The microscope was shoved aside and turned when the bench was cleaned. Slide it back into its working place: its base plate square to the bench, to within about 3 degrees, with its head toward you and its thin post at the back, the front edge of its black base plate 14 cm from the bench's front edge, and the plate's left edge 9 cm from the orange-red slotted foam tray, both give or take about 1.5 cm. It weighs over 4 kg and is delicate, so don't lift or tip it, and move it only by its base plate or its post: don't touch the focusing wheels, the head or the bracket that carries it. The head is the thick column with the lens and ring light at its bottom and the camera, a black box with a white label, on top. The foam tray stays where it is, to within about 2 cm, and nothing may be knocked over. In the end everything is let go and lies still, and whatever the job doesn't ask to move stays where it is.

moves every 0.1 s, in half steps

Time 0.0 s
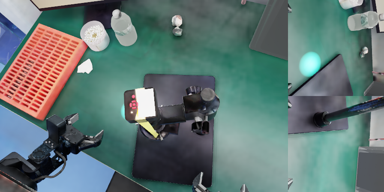C568 R521685254523557579596500472107e481625135 L420687299545558568584500446107e355625192

R503502505500498504492 L504502494503510501500
R507502510499496512492 L507502487505522502500
R518502522501496515486e556524509 L511506477506530504494e431476540
R524498533501494515490e575528515 L514508470508534503494e427472546
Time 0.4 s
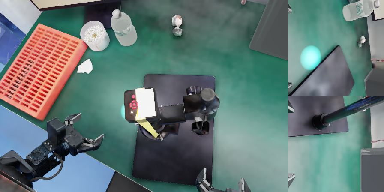C568 R522687257515559579596511474094e487628138 L423686296555555563574503433104e347622197

R533504542499492512487 L523512457508538503493
R535504552501494515491 L527516448508536503500
R537504560501494515487e566546554 L538516442506534504495
R539502563502494513491e571540556 L545516439506534504500
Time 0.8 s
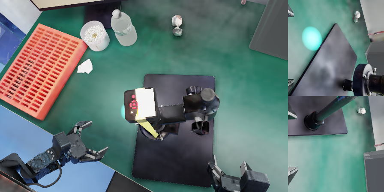C568 R526688265504561579595522478081e497636145 L428689287567553552557509418098e339619203

R530500545503496505495 L533508459504522500500
R521500541502498508491 L533508463503520501500
R516506544499496512492 L547508456505524502500
R522502547503496510494e545520544 L551506454504524500500
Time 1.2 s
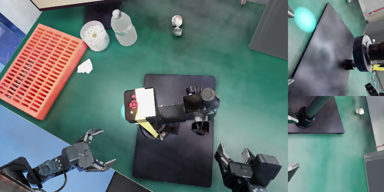C568 R531690274496561579594530482069e506642155 L437691277575552540540514409096e337620208

R519502546503496510491e544514543 L553508455504522498494
R516508544500496509492 L557508457504524500494
R513504547501496511494 L560508454504524500500
R508500534501498506500 L539504471504514500500
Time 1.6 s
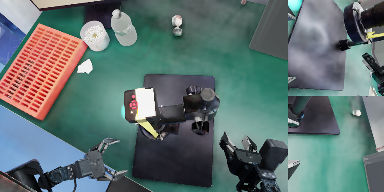C568 R534691282490560579592537484061e512645163 L448692269580551530525517405091e339625212

R508500534501498506492 L542506472503516501500
R502506539500496509492 L555508467505520502500
R504506547501496511495 L565506465506522499500
R504502534500496509500 L544504475502514499500
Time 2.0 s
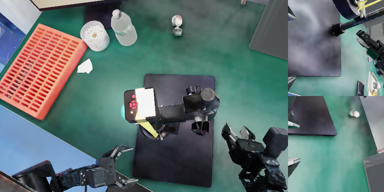C568 R534693289484559579589542486053e516647171 L458694262583551521512520403091e342630216

R501502533499496507491e524502533 L545504482503514501494
R498506539500496509491 L559508474505520502494
R499508546501496511494 L570504471506524499500
R499502534502498508500 L547502483504516498500
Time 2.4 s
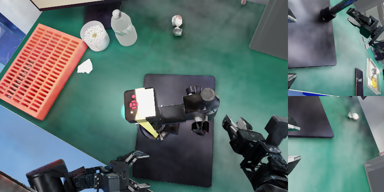C568 R534694296479558578587548488045e519648179 L469695257585551511499524403085e348637219

R495502534501498506492 L547504487502512499500
R489506539500496509492 L560508481503514501500
R488506547500496509495 L574504478504516500500
R492502533 L549502486504510498500
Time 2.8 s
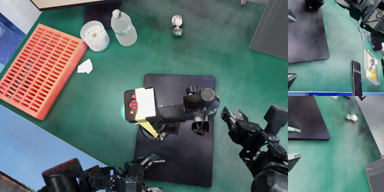C568 R533696303474557578585552489038e521648186 L480696254586551504489526404085e357643222

R490502532501500502492 L549502491502504499494
R485508537501500502492 L561508487500500500494
R482508543501500502495e508498534 L574504482
R482506540e509496531 L570506487
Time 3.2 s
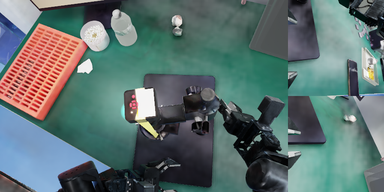C568 R530697310474557578584553489031e521648192 L492698251586551504489526404080e366647222

R486506534 L561504491
R488504529 L549504495e540518525
R489502519 L532502497e520512530
R492502515 L526500498
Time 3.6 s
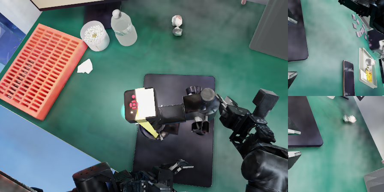C568 R528698315474557578584553490031e521648196 L500698250586551504489526404080e373650225

R492504515 L524504499
R489502514e511496508 L524502499
R493502513e513494504 L520502499e513506525
R499504507 L515502499e508506529
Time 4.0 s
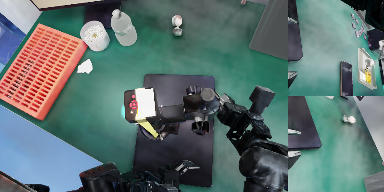C568 R526699318474557578584553490031e522648198 L505699249586551504489525404080e377651228

R500502504 L509502500
R498500505 L509502500
R495502507 L511502499
R493502508 L513500500e510504524
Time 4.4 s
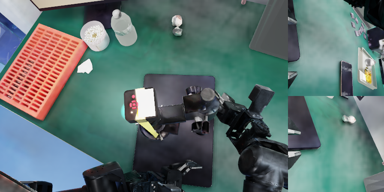C568 R526699318474557578584553490031e522648198 L507699249586551504489526404080e378652230

R495502507e511496503 L512502501e506504529
R498500505e513496500 L505502502
hold
hold
